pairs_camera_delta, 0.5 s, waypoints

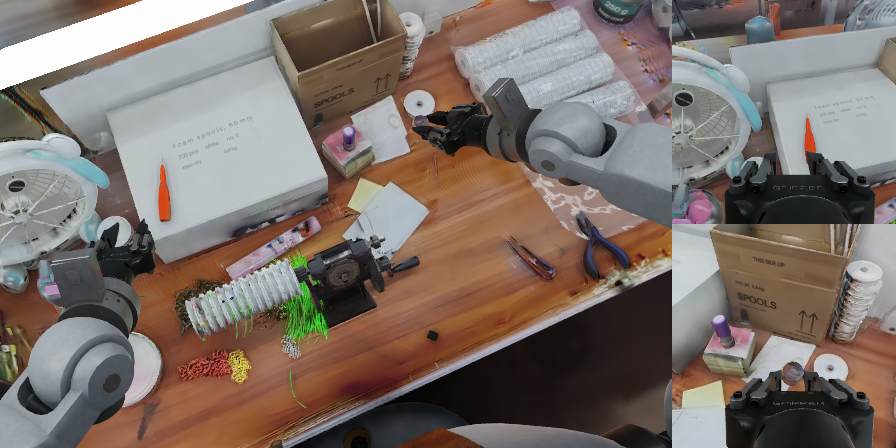R 144 -169 1057, -52 -21 83, 68 -69 25, 26. L -290 1 883, -12 -48 87, 99 -15 6, 35. Camera 1018, 0 -35 -94

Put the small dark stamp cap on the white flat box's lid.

R: position x=-109 y=+49 z=-108 rotation rx=+1.3 ry=-3.4 rz=-4.7 grip=-26 | L: position x=+0 y=+0 z=+0 grip=+1
